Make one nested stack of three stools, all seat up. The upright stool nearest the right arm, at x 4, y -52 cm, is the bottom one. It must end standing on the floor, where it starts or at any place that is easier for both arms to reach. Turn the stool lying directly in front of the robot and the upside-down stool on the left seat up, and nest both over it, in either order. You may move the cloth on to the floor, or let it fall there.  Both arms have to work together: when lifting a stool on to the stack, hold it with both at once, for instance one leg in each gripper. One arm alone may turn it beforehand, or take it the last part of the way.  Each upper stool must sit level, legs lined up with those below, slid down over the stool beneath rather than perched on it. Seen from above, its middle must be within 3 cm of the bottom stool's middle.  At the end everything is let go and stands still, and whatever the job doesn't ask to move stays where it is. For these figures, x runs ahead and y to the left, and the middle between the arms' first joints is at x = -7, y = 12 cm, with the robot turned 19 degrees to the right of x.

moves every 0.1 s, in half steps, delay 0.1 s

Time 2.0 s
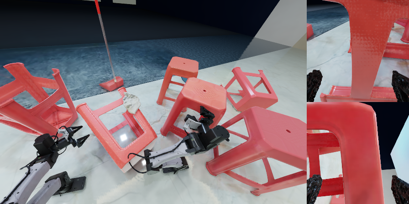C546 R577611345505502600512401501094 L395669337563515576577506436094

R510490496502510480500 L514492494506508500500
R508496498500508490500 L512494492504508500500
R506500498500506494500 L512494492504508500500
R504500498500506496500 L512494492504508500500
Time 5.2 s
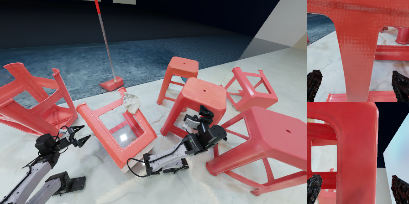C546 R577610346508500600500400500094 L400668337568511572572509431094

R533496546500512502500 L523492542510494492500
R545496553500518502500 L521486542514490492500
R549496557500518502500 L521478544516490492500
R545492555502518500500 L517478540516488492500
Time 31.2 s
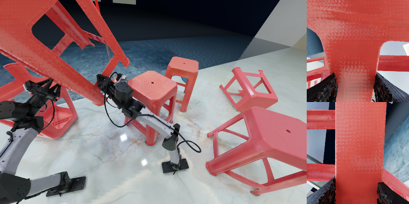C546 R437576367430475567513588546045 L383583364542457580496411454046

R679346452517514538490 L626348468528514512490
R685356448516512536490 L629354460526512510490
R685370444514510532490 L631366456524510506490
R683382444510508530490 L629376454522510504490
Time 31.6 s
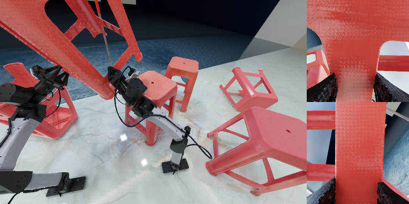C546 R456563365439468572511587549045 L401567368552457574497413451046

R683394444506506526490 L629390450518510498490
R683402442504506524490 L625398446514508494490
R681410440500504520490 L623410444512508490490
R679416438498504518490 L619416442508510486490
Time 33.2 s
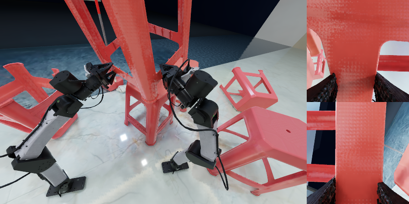C546 R514553356450486585523593529045 L460561366561467572485406470046

R541432451522496522490 L479416442526502482490
R541432449522496522490 L479416442528502482490
R541430449522496522490 L479416442528502482490
R539430449524496522490 L477416444528502482490
R539430451524496522490 L477416444528502482490
R537430451524496522490 L475416444528502482490
R537430451524496522490 L475416444528502482490
R545428443524492526490 L483422446526502480490
R551428437524488530490 L491428448524502480490
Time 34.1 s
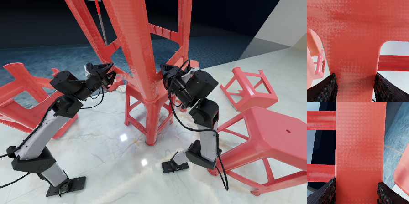C546 R514553356450486585523593529045 L461561365561467572485406470046

R563452439522490532490 L507452454518504482490
R571474443520492532490 L517474462514506484490
R569488445518494532490 L514484470512508488490
R555488447520492532490 L502478472512504488490
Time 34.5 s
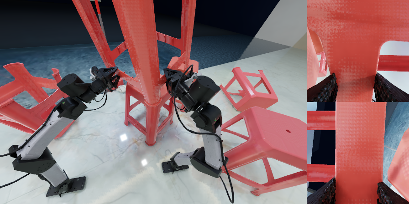C546 R520560356451489587521595524045 L466568366562473573487404475046

R539476449526490532490 L488460468518502490490
R531466448530488530490 L480450468520500490490
R527462448532490528490 L476436464522498488490
R527458448534490526490 L475426462526498488490
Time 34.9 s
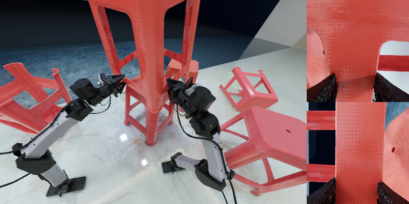C546 R524573358453495588516598515045 L471579368565483574492402484046

R525446446536492522490 L473412458528498486490
R523434446538494517490 L471402456530498482490
R521420444542494513490 L469392456534498478490
R519412444544496513490 L467386456536498478490
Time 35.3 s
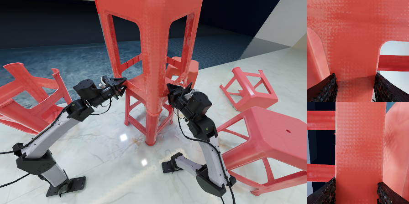C546 R526580359453496588511599510045 L472584368565489575497401489046

R519408444544496511490 L467384456536500476490
R519406444544496511490 L467384456536500476490
R519406444544496511490 L465384456536500476490
R519406444544496511490 L467384456536500476490
R519406444544496511490 L465384456536500476490
R519406444544496511490 L465384456536500476490
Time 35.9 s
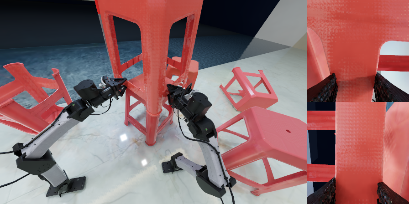C546 R526580359453496588511599510045 L472584368565490575498401488046

R515406440546492513490 L467388458536498476490
R513406434548488517490 L467392460536496478490
R515424436546486519490 L473404460534496482490
R519440436546486519490 L477414460532496482490
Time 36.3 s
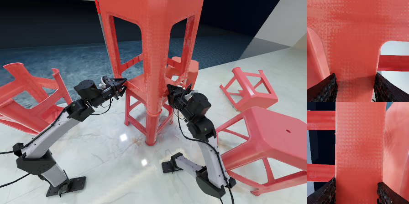C546 R526582359452495588510599511045 L472585368565490575499401488046

R519450436544486519490 L481420460528496484490
R517450436544486517490 L483420460528494484490
R515446440546486515490 L481408460530494482490
R515444444546488511490 L481398462532496478490
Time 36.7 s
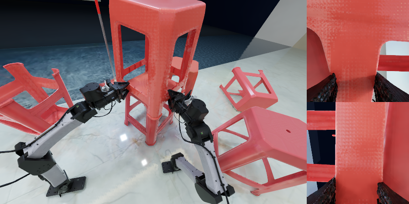C546 R529591360452496588504600507045 L475591368565497576504400492046

R511446448544490509490 L480400466530496476490
R509450452542494505490 L478402470530498472490
R507452456542496503490 L474410474530498468490
R505454458542496499490 L474414474530500466490
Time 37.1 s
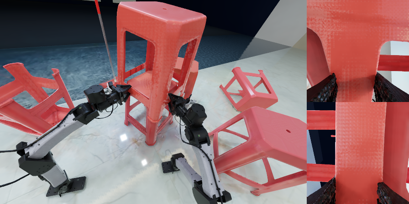C546 R531598360451497587500600504045 L476597368564502577508400495046

R501450460546494499490 L470414472532498464490
R497442458550494499490 L464406466536498464490
R495436454554492499490 L461400463540498463490
R495428452558494499490 L461392459544500463490
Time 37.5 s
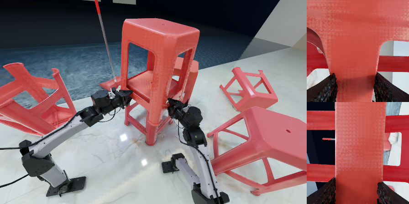C546 R532610361452504588501600496045 L477609371564507577507400502046

R497422452562494499490 L463388458548500463490
R499418452564496499490 L463384458550498463490
R497416454566494501490 L463384460550498465490
R497416454566494503490 L463386462550498465490
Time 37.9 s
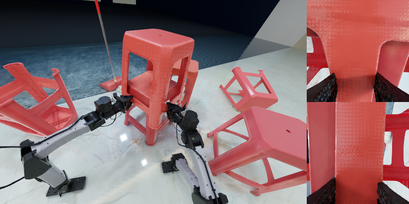C546 R532619362452507587502600493045 L477619370563508577506400505046

R497416454566494503490 L463386462550498467490
R497414454566496503490 L465388462550498467490
R497410454568496505490 L467386462550498467490
R499406454570496507490 L467384462552498467490
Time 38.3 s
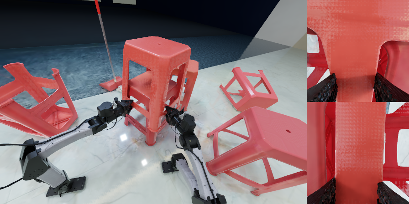C546 R531628362451507587503600493045 L477629370563508577505400505046

R499406456572496507490 L470386466554498467490
R499406458572496509490 L470390470554498465490
R500414464574498511490 L472402476554498465490
R500424468574498511490 L474418482554498467490
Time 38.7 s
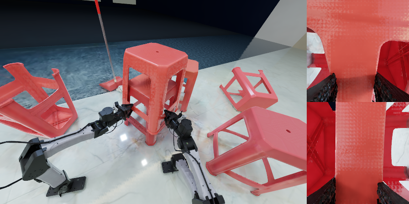C546 R531638362450507586503600494045 L476639370562507578505400505046

R502436472572500511490 L478436488550498467490
R504446476566500511490 L486454492546500467490
R506458480560502509490 L492472496538502469490
R506476484550502509490 L492490498530502472490
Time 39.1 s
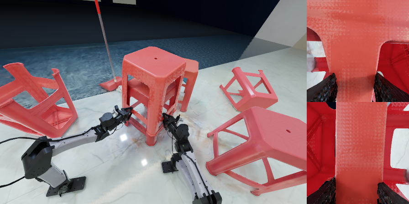C546 R529647362448498585501600503045 L475647370562500579505400497046

R504490488538502507490 L494502498522502478490
R502514494526502504490 L494524500514504484490
R500546496510502496490 L496560502500502494490
R500576500498502490490 L498596504488502502490
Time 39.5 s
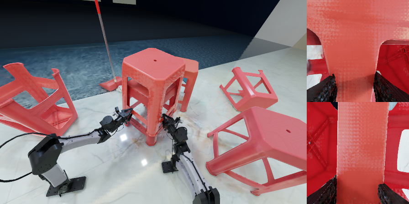C546 R529649362449487585494599511045 L475649370562491578499400490045

R498590500488502486490 L496612504480502510490
R500562500492502484490 L496588500484502514490
R500552498492500486490 L496572494486502516490
R500568498486500484490 L494592494482502520490
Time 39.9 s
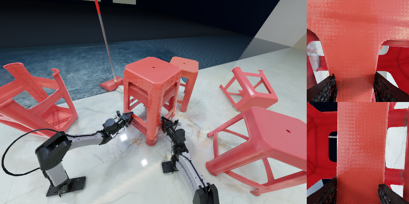C546 R529659363449494586494600503045 L475661371562498578499400499045

R498566496486500486490 L494590494482502520490
R498564496486500486490 L494588494482502520490
R500562498486500486490 L494586494482502520490
R502560498486502486490 L494584494482502520490
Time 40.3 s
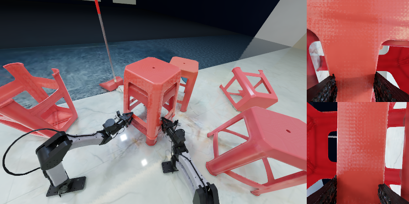C546 R529660363449495586494600503045 L475662371562498578499400499045

R500560498486500486490 L494584494482500520490
R498560498486500486490 L494584494482502520490
R500560498486500486490 L494584494482502520490
R498560496486500486490 L494584494482502520490
R498560496486500486490 L494584494482502520490
R498560498486500486490 L494584494482502520490
R500560498486502486490 L494582494482500520490
R500556498488502486490 L494576494484500518490
R500556498488500486490 L494574494484500518490
R500554498488500486490 L494572494484500518490
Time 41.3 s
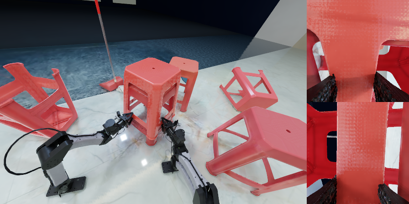C546 R529661363449495586495600502045 L475663371562498578499400499045

R500552498488500486490 L494570494484500518490
R500552498488500486490 L494570494484500518490
R500550498488500488490 L494570494484500518490
R500528498494500494490 L496534498492500510490
R500508498498500500490 L500498500500500500490
R500518498498500500520 L500506500500500500520
R500526498498500498520 L500512500500500502520
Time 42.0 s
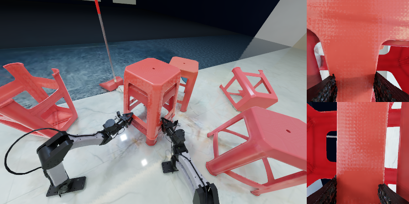C546 R529661363449496586495600502045 L475663371562499578499400499046

R506526490498498498518 L490510488500500502518
R512522480 L478500476
R523524460500492498500 L453498451500500496530
R533528442498490496500 L433498429498500498530
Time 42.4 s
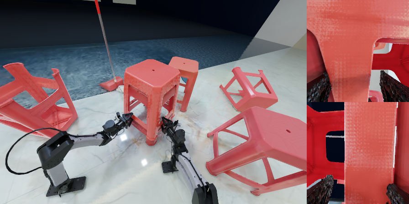C546 R530662362448496585494600501064 L473664369563498578500400497070

R523510430496484494530 L397498441492502504516
R501494422494474492530 L372474466494504504500
R453480413484456488516 L352434484
R421472403474446486500 L350424480506504496500
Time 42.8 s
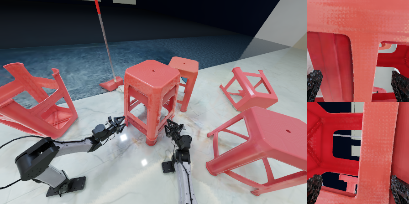C546 R537658353447493584498600506093 L456669361562507578505400504093

R395470395472436484500 L364442468504508498500
R391478395470434484500 L369460462500508500500
R401504413468444482500 L371468458498506500500
R413518429468454480500 L373470454498504500500
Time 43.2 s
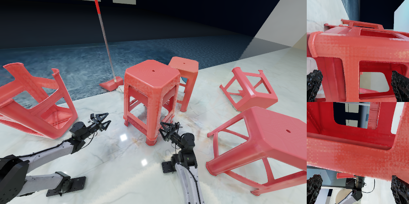C546 R521647337420502561504600501094 L429660360559505581505400503093

R425522445476470478500 L375468450500502500500
R431516459484482478500 L379470446500502500500
R430512467490494478500 L381472442500498500500
R426508475494502478500 L385474440500496500500
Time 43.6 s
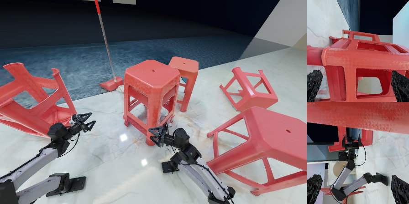C546 R505648323407517532516598492094 L404656355553505585505400503093

R414506487496514480500 L389476435500494500500
R404502499500524484500 L391476435500492500500
R390500521504532490500 L395476431500490500500
R385496540504540496500 L397470431500488500500
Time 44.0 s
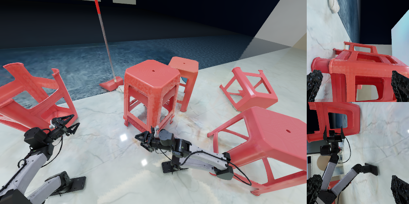C546 R487653315409535523534593491094 L380654347542506590504400504093

R383494562504542504500 L397462429502486500500
R385492570504542508500 L397452431504484502500
R387492572504536514500 L397448429506482502500
R385492576502532516500 L395450431506480500500
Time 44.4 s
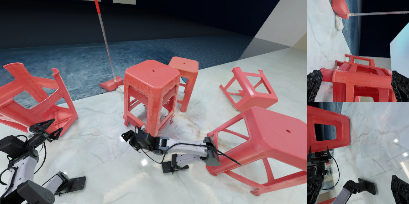C546 R466662322419546536544589487094 L358651337527506596502400506093

R385498580502528518500 L389456433504480498500
R385504586502524518500 L387454436504478496500
R387506590502522520500 L383448444502478498500
R387508590504520522500 L379446450502478498500
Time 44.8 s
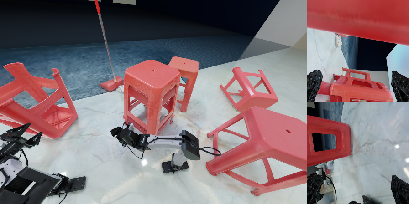C546 R445668333422545544543589484094 L336647326510505599498400505093

R397506581504516524500 L374446468498480496500
R407506573504514524500 L368452480496482494500
R431496557504510522500 L366456500494482496500
R447488543502508520500 L362460512490480496500
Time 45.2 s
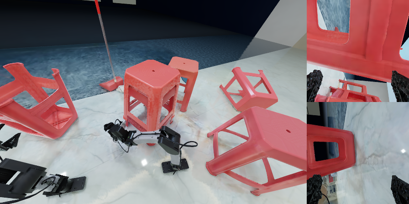C546 R428676345423541549537591483094 L314640321499505600496400505093

R470480524502506516500 L370468524488480498500
R486476512500504512500 L378470530488480498500
R496480504500504510500 L408480527490482498500
R498484502500504508500 L434484527492486498500
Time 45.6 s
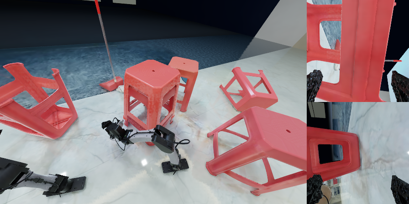C546 R423676349422536551533593483094 L293636324491509599495401509093

R500486504500504508500 L464488518494490498500
R500488502498504506500 L480486510496492500500
R500490502498504506500 L490488506496494500500
R502492502498504504500 L494488506498494500500
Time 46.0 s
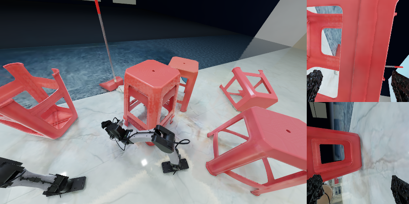C546 R423675349421535551531594484094 L287636326488512599494401511093

R502492502498504504500 L494486508
R502492502498504504500 L494486508
R502492502498504504500 L494486508
R502492502498504504500 L496484508
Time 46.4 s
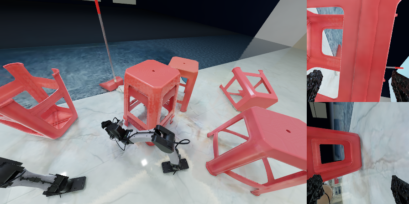C546 R423675349421535551531594484094 L287636325487512598493401512093

R502492502 L496484508
R502492502 L496484508
R500492502 L496484508
R502492502 L496484508
R500492502 L496484506
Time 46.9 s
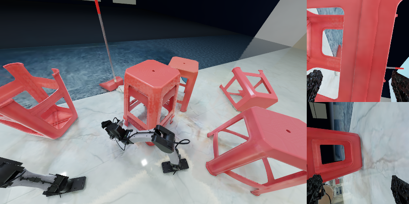C546 R423675349421535551530594483094 L287636326487513598494401512093

R500492502 L496486502
R500492502 L498490500
R500492502 L500494500
R502492502 L500494500
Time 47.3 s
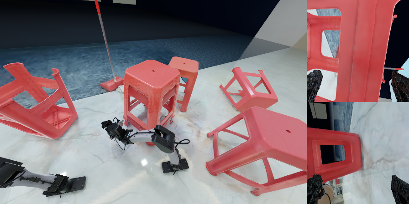C546 R423675349422535551530594482094 L287635326486513598494401512093

R500494502 L500494500
R500494500 L500494500
R500494500 L500494500
R500496500 L500492500
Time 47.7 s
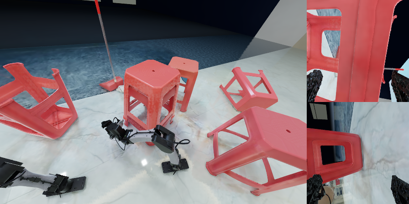C546 R423675350422535552530594482094 L287635326486513598493401512093

R500496500 L500494500
R500496500 L502494500
R500496500 L500496500
R500496500 L500496500
R500496500 L502490514500502502500
R500496500 L504486526500506502500
R500496500 L506482536500508502500
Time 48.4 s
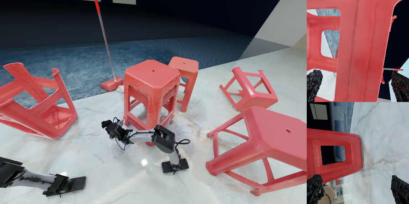C546 R423675350422535552530594482094 L287634327486513598494401512093

L504490536500508500500
L498504534
L492512534498500494500
L488526526498498492500
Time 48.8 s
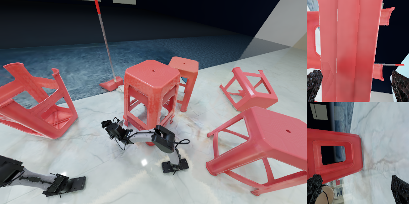C546 R423674350422535552530594482094 L289631333491512599497401512093

L486536516498496492500
L486540506500496492500
L486544504502496492500
L490540506506498494500
